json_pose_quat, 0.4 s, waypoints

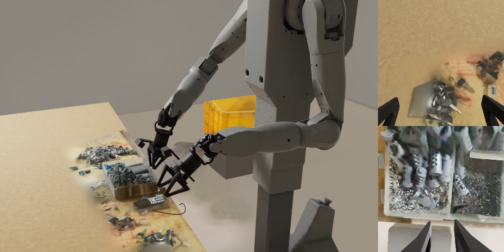R 528 -120 85, 33 2 -94, 9 -100 1, 25. L 595 279 187, 79 7 -61, -2 -99 -14, 89. Base. Head 0 57. Camera 941 1515 874, -31 -89 -34, -94 33 0
{"right": {"position": [0.528, -0.120, 0.085], "rotation": [0.003, -0.985, -0.046, -0.166], "gripper": 0.025}, "left": {"position": [0.595, 0.279, 0.187], "rotation": [0.059, -0.895, 0.043, -0.439], "gripper": 0.089}, "base": [0.000, 0.000, 0.000], "head": [0.000, 0.994]}

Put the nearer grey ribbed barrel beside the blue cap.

{"right": {"position": [0.514, 0.012, 0.071], "rotation": [0.013, -0.983, -0.051, -0.173], "gripper": 0.026}, "left": {"rotation": [0.059, -0.896, 0.043, -0.439]}}
